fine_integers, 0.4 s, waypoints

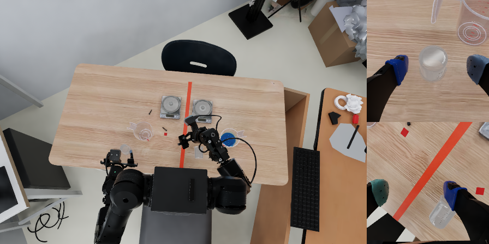R 249 -24 124, 18 42 -89, 51 -81 -28, 65. L 170 278 84, 87 -2 -50, -2 -100 1, 69. Camera -7 -4 1182, 30 0 -96, 5 -100 1
24931,-2400,12439,-26538,-6918,-4046,6476,17034,27841,8388,26984,-171,15668,6903

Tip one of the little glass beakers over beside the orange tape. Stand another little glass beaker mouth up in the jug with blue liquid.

21572,-6791,8411,-28996,-2950,1132,6354,17174,28101,8530,27033,-122,15767,6807
